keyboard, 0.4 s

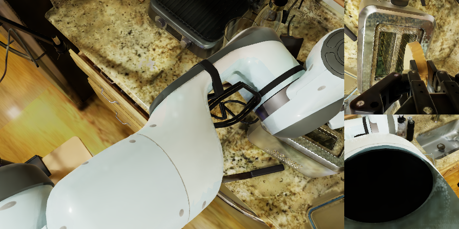R 315 691 250, 27 95 19, 36 -28 89, 19. Camera 1018, 0 96 28, 100 0 0

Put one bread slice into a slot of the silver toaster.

> d16 f2 e4 j2 x1
